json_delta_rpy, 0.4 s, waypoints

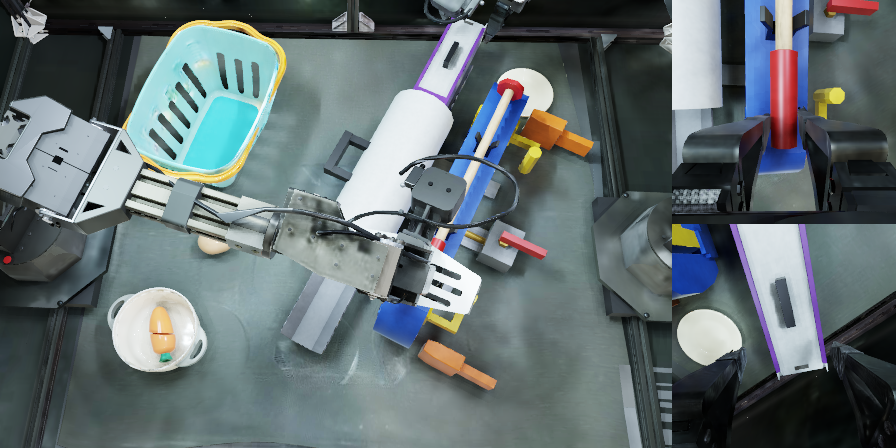R 340 -174 129, -11 6 -99, 60 80 -2, 69. L -80 -86 163, 25 -30 -92, -43 -89 17, 20. Camera -280 9 855, 36 2 -93, 2 -100 -1

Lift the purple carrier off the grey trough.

{"right": {"position": {"x": 5.7, "y": 1.9, "z": -12.2}, "rotation": {"roll": 0.9, "pitch": -0.1, "yaw": 7.8}, "grip": 1.00}, "left": {"position": {"x": -2.3, "y": 2.0, "z": -4.8}, "rotation": {"roll": 0.4, "pitch": 0.0, "yaw": 0.1}, "grip": 0.00}}
